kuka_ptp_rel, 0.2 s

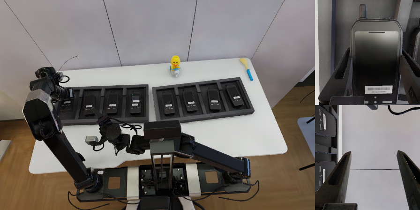R joints 77 147 -106 -40 -37 -89, 249 274 144, 78 63 0, 0 0 100, 59. L joints 19 113 -87 40 -5 12, 388 452 77, 40 5 -92, 11 -99 -1, 54. Camera -161 11 890, 50 -1 -86, -5 -100 -2

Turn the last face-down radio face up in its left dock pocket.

R: PTP_REL {A1 0.03, A2 0.15, A3 -0.32, A4 0.32, A5 0.40, A6 -0.25}
R: GRIP(59.9)
L: PTP_REL {A1 1.77, A2 1.88, A3 0.79, A4 -1.82, A5 -2.65, A6 5.81}
L: GRIP(13.5)
